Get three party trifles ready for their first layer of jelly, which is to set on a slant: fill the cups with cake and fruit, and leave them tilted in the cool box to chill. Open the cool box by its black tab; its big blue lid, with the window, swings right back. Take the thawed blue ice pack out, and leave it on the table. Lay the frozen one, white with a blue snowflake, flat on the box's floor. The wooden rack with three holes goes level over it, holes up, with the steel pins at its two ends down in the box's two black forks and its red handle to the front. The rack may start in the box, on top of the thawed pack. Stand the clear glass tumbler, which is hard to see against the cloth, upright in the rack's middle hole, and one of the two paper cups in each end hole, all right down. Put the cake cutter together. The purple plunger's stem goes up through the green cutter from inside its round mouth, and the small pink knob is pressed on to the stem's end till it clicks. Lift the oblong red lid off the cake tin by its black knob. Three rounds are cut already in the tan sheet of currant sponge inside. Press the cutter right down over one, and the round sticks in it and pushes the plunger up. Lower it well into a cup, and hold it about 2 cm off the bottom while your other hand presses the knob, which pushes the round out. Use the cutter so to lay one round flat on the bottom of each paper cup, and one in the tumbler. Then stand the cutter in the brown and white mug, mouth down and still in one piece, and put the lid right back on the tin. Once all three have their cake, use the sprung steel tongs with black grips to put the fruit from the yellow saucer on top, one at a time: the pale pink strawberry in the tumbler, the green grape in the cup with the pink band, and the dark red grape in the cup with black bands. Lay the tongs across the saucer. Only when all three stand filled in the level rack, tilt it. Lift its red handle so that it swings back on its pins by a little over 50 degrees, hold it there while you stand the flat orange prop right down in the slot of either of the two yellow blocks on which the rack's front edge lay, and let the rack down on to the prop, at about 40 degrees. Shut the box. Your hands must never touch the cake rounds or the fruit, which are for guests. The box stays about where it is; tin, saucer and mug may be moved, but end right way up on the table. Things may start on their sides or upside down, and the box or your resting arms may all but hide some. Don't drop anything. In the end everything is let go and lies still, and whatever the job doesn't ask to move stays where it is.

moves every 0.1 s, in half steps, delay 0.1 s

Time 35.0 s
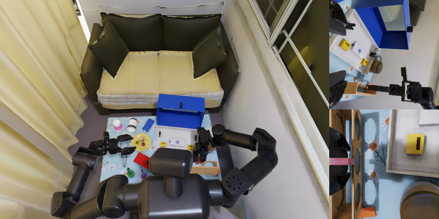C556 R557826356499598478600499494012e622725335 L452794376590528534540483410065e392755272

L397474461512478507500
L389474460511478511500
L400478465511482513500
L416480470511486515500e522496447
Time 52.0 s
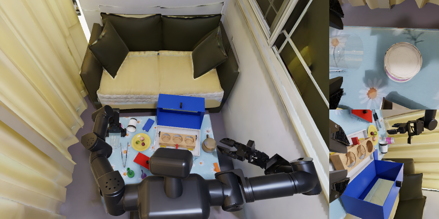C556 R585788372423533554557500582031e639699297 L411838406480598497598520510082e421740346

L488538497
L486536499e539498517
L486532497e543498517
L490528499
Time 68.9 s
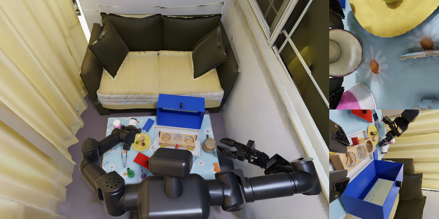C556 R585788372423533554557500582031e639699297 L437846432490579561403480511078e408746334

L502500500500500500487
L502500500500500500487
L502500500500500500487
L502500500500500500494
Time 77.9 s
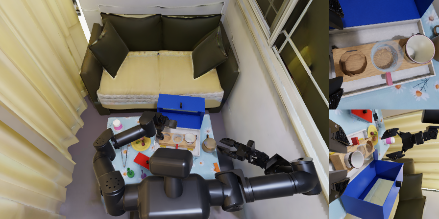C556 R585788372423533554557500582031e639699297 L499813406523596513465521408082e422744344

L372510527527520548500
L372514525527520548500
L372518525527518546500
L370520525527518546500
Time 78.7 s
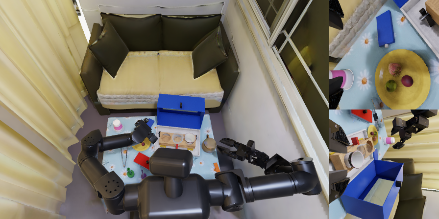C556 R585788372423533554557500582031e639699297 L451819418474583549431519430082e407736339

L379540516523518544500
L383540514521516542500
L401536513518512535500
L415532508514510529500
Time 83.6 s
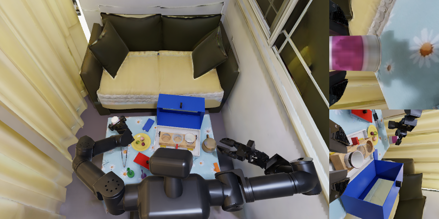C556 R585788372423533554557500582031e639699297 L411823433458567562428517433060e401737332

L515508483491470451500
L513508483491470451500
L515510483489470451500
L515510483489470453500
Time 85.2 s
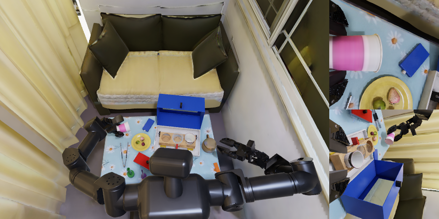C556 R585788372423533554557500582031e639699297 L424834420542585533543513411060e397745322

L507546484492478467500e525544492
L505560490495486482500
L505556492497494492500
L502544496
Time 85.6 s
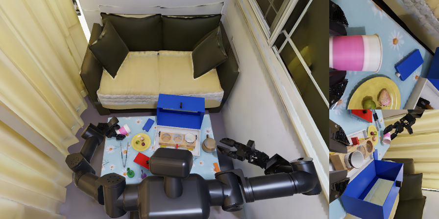C556 R585788372423533554557500582031e639699297 L426842418551579534553503415060e400751321

L498524498
L500510498
hold
hold
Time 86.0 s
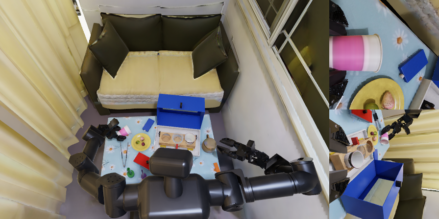C556 R585788372423533554557500582031e639699297 L426846418552578534554502416060e404753323

hold
L500502498500500500514
L500502498500500500514
L500502498500500500512
L500502498500500500506
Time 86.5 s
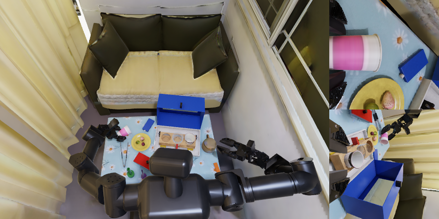C556 R585788372423533554557500582031e639699297 L426846418552578534554502416070e404753323

hold
hold
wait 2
L490476495
L483454489
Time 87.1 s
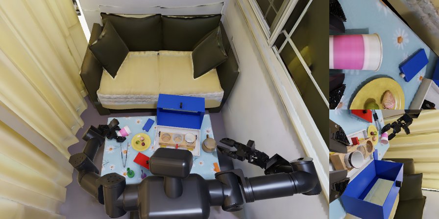C556 R585788372423533554557500582031e639699297 L426845418552579534553502415073e402753322

L471434486500500500509
L471430482498500502509
L490450493487504515507
L514470507478510527500
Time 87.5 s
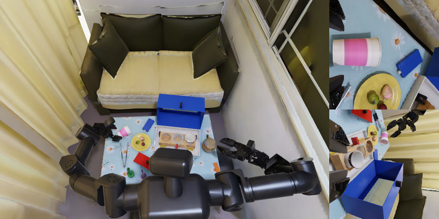C556 R585788372423533554557500582031e639699297 L419834414548583530553500415081e396747320

L537476523477512537500
L536482525479508543500
L538486525485504545500
L538490525491498547500
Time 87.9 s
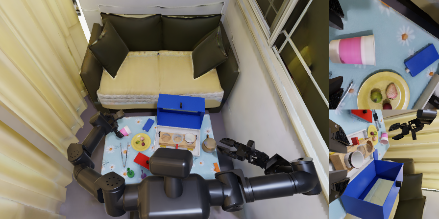C556 R585788372423533554557500582031e639699297 L426832417523596514549501413082e403744331

L537496523499492544500e567510551
L538500523505490540500e569520541
L531506512508488529500
L526506508509490519500
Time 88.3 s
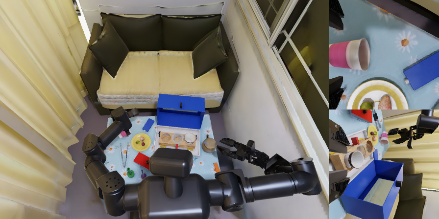C556 R585788372423533554557500582031e639699297 L432832421494598517553517417082e414745339

L508504503505494508500
L508502501
hold
hold
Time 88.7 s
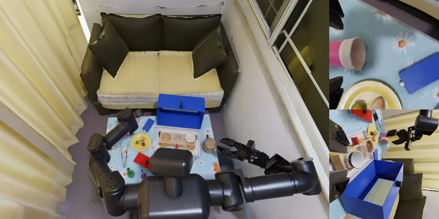C556 R585788372423533554557500582031e639699297 L433833422490598519554521419082e419747341

L498522504
L495544508500496500500
L496560504
L496562506
L496550504
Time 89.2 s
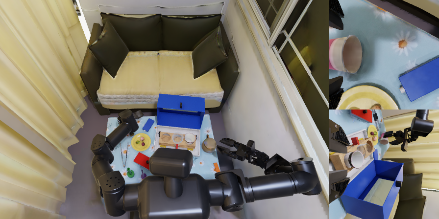C556 R585788372423533554557500582031e639699297 L432842424490598519555522419082e423750341

L496538502
L498518502498498500494
L500506500498498500494
L502500500500500500494
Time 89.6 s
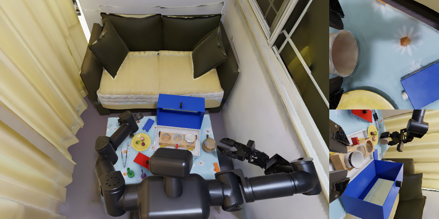C556 R585788372423533554557500582031e639699297 L432847424490598518556521420079e427752342

L502498502500500500487
L500498502500500500487
L500498500500500500487
L500498502500500500487
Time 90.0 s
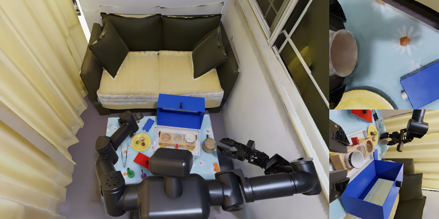C556 R585788372423533554557500582031e639699297 L432847424490598518556521420072e427752342

L500498502500500500494
L500498500500500500494
L500498500500500500494
L500500500500500500504
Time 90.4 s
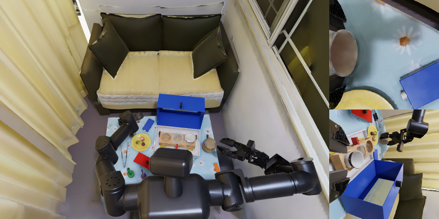C556 R585788372423533554557500582031e639699297 L432847424490598518556521420072e427751342

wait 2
L498472500
L498446500
L502420506
L506410506502502498500
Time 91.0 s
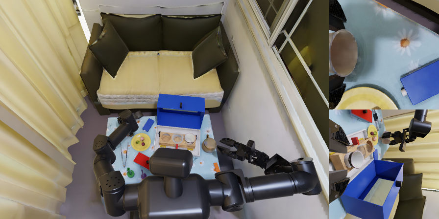C556 R585788372423533554557500582031e639699297 L432839423490598517556520420072e422748341

L530406498501512484500
L553406492498520470500
L575412485499526458500
L587416484502528450500
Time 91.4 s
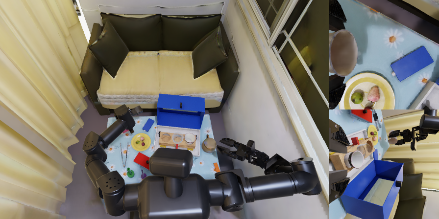C556 R585788372423533554557500582031e639699297 L442821421511598516549509413072e412743339

L592428478504524446500
L592438476504522446500
L596448473506518444500e483536461
L598454473508516444500e491548457
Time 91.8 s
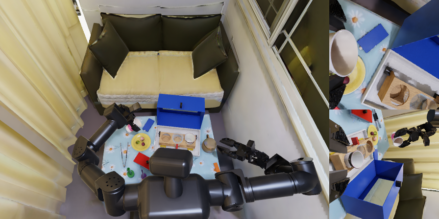C556 R585788372423533554557500582031e639699297 L462807417549586514534496406072e405745331

L600468469508512442500
L600474471510508443500
L602486469514502443500
L607494467516498443500
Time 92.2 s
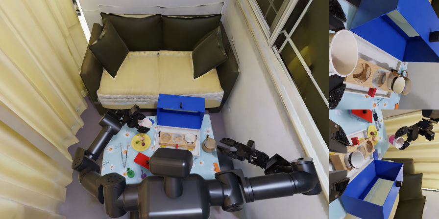C556 R585788372423533554557500582031e639699297 L479801412577562516526493404072e405754323

L607510463518494445500
L605520465520490447500
L589530466515486457500e569582433
L576534471513486465500e574570443
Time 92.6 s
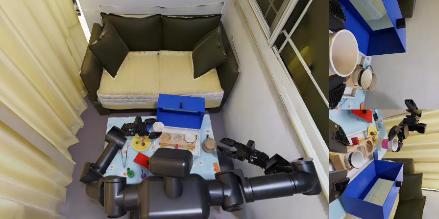C556 R585788372423533554557500582031e639699297 L503803406593523528530498405072e413770311

L553526484510488475500
L537524487507492482500
L518512495505496492500
L506506496
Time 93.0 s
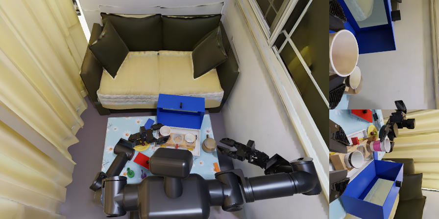C556 R585788372423533554557500582031e639699297 L511806403593509535535499406072e422778304

hold
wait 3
L500510500496500504500
L502520498493500510500
L504528498497500508500
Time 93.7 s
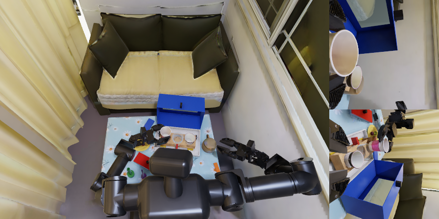C556 R585788372423533554557500582031e639699297 L511809403593513535536497407072e423778304

L504526500
L502532500
L502532500
L504532500
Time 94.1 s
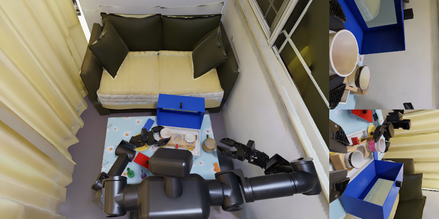C556 R585788372423533554557500582031e639699297 L511814403593514535536498407072e425778305

L504532500
L502530500
L502528500
L502518500
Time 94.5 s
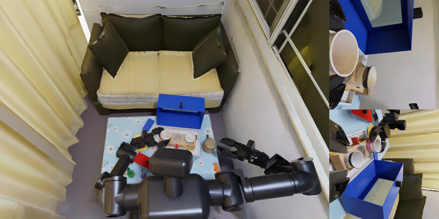C556 R585788372423533554557500582031e639699297 L511821403593513535536498407072e428779306

L502508500
hold
hold
R499512518486510493500 L500500500500502500514
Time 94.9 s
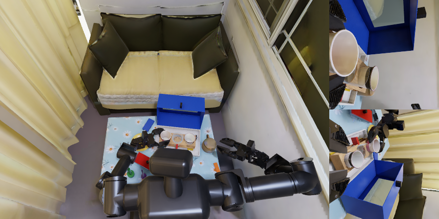C556 R585788372423533554557500582031e639698297 L511822403593514535536498407072e429779307

R498524534475520488500 L500500500500502500511
R487524541469524486500 L482486495500500500509
R483528539465526484500 L467472488500500498505
R481528539467524484500 L451468483
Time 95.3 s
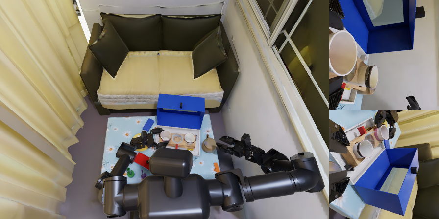C556 R587795380439554558572509568031e637691299 L508819402593513534535498406082e426779305

R479528537469522486500 L449470480
R484530535471520486500 L459474485
R484530535473520486500 L471480488
R484530533477518488500 L486490493
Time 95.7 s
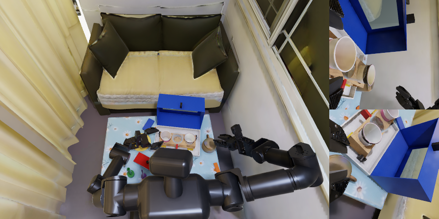C556 R586802388456572553585514552031e635689303 L500814399593513535535498406082e419777301

R482526527479514490500 L494496496
R492522528483512491500
R498520528487512491500
R500522524486512493500
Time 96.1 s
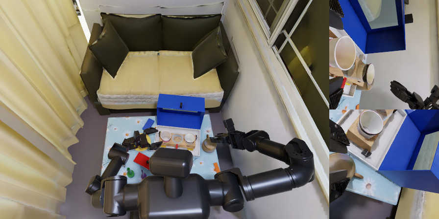C556 R584807392466582546590514541031e635694310 L500813399593513534535498406082e418777300

R500526522486512493500
R502538530481518487500
R499550536473522484500
R495562544469524482500
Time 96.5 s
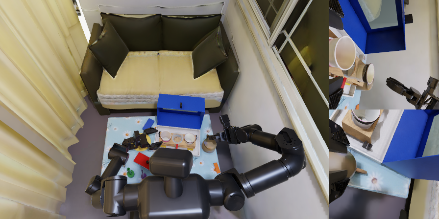C556 R583814397477590537595513527031e626694325 L499813399593513534535498406082e418777300

R501570546467526480500
R501568544469524482500
R503564544471522482500
R505550536479518484500
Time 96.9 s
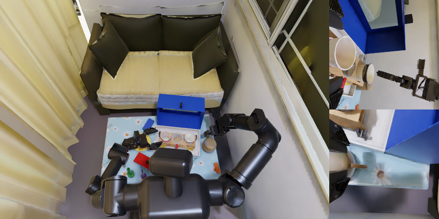C556 R582827404494598517600505507031e608696347 L499813399593513534535498406082e418777300

R506536530485512489500e443550542
R509520517492508493500e477532518
R503508510
R502502504
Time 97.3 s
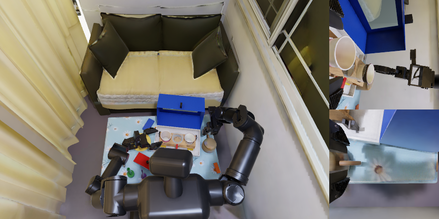C556 R583831408500599511600500502031e599702354 L499813399593513535535498406082e418777300

hold
hold
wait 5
R502522500500498500500
R502544502
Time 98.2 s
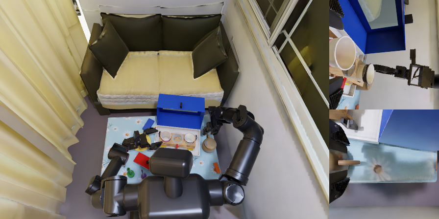C556 R583832409500599511600500502031e598705355 L499813399593513535535498406082e418777300

R504558502
R504558504
R504550506
R502542504
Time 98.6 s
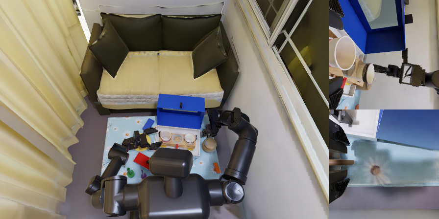C556 R583842409500599511600500502031e595711356 L499813399593513535535498406082e418777300

R502522504502498500468
R502508502500498500468
R502500500500500500476
R502500498500500500490
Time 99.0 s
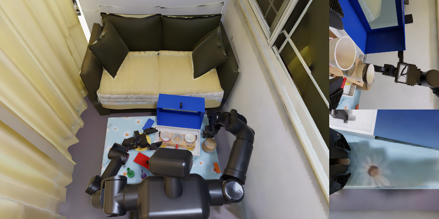C556 R583846410500599511600500503010e593715357 L499813399593513535535498406082e418777300

R500500498500500500490
R500500498500500500490
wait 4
R500482498
R500466498
R500458500
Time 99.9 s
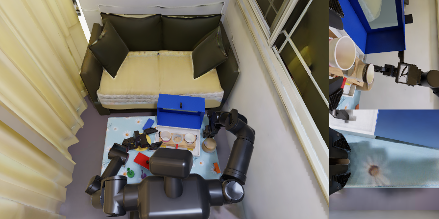C556 R583844410500599511600500503010e594713357 L499813399593513535535498406082e418777300

R498462500
R498478498
R500492500
hold
